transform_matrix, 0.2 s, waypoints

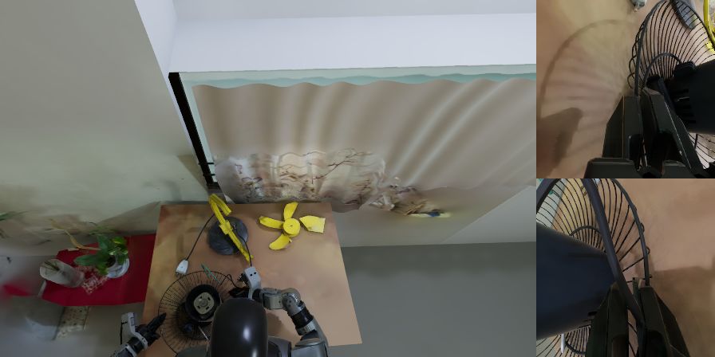R 202 73 46, 25 81 -54, 39 -59 -71, 4. L 136 297 46, 73 -48 -48, 1 -70 71, 3. Camera 15 -46 1153, 49 -1 -87, -4 -100 0
right matrix: 0.886 0.390 0.251 0.202 0.032 -0.592 0.805 0.073 0.463 -0.705 -0.537 0.046; gripper: 0.004
left matrix: 0.680 0.010 0.733 0.136 0.528 -0.700 -0.481 0.297 0.508 0.714 -0.481 0.046; gripper: 0.003

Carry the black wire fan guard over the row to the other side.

right matrix: 0.879 0.408 0.248 0.198 0.036 -0.574 0.818 0.084 0.476 -0.710 -0.519 0.042; gripper: 0.000
left matrix: 0.684 -0.007 0.730 0.134 0.514 -0.706 -0.488 0.299 0.518 0.709 -0.479 0.043; gripper: 0.000
